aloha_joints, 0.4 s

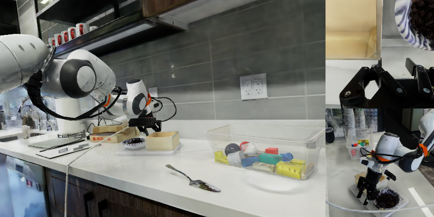R joints 11 67 7 -50 -4 149 -5, 884 238 49, 48 18 -86, -34 94 1, 57. Camera 16 -514 266, 79 61 -6, 60 -79 -9
[0.186, 1.172, 0.131, -0.879, -0.078, 2.593, -0.091, 0.64]

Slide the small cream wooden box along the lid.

[0.195, 1.264, 0.123, -0.793, -0.081, 2.613, -0.102, 0.63]
